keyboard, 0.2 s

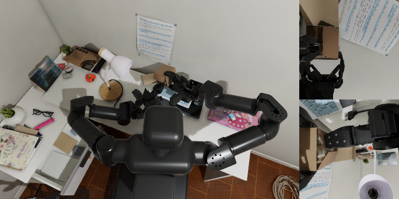R 110 875 607, -70 34 63, -24 -94 24, 81. L 78 893 575, 61 -16 78, 70 -36 -62, 10. Camera 1064, 1 88 47, 100 -1 0

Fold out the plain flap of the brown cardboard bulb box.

R> a1 x5 L> a3 r6 w1 x1
